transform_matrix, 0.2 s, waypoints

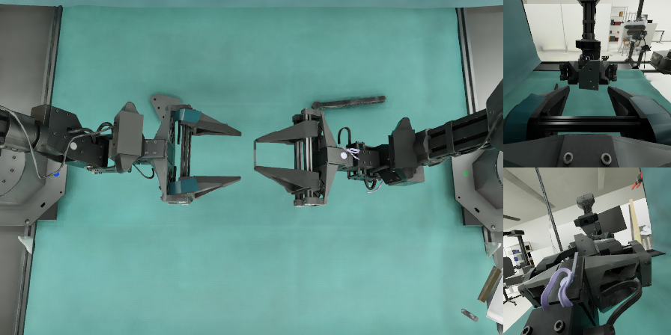R -1 -3 191, -1 92 40, 100 1 0, 37. L -1 46 181, -1 -100 0, -100 0 0, 64. Camera -150 13 786, 21 0 -98, 1 -100 0
right matrix: -0.002 1.000 -0.007 -0.001 -0.403 0.006 0.915 -0.003 0.915 0.005 0.403 0.191; gripper: 0.037
left matrix: 0.003 -1.000 -0.005 -0.001 -0.004 0.005 -1.000 0.046 1.000 0.003 -0.004 0.181; gripper: 0.064

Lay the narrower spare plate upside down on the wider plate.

right gripper: 0.000
left matrix: -0.010 -1.000 -0.005 -0.001 -0.004 0.005 -1.000 0.030 1.000 -0.010 -0.004 0.176; gripper: 0.053
